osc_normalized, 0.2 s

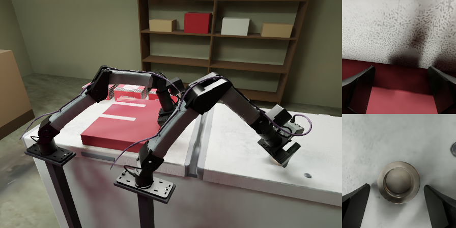R 331 -675 23, 42 -56 -71, -80 -60 0, 87. L 377 -160 39, 20 -25 -95, -97 -20 -15, 86. Camera -477 -523 603, 81 33 -48, 38 -93 1

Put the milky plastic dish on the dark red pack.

[0.001, -0.006, -0.021, 0.005, -0.002, 0.002, -1.00, -0.065, 0.251, 0.000, 0.119, 0.058, -0.032, -1.00]
